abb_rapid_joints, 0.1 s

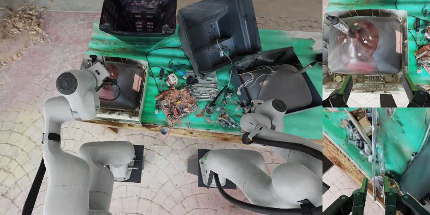R joints 2 -28 -47 -170 -36 144 -57, 256 -482 118, 0 0 -100, 75 -66 0, 33. L joints 5 -63 5 -160 1 127 10, 350 358 411, 49 2 -87, 0 -100 -2, 91. Camera -30 52 1172, 32 1 -95, 6 -100 1
T_ROB_R: MoveAbsJ [2.1,-28.4,-46.7,-170.0,-35.7,144.2,-57.2], vmax, fine, tool0;
T_ROB_R: g_MoveTo 32.5;
T_ROB_L: MoveAbsJ [5.4,-63.0,5.1,-160.5,1.4,126.9,10.3], vmax, fine, tool0;
T_ROB_L: g_MoveTo 90.8;

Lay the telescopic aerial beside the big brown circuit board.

T_ROB_R: MoveAbsJ [2.2,-28.1,-46.9,-170.1,-35.9,144.7,-57.0], vmax, fine, tool0;
T_ROB_R: g_MoveTo 32.9;
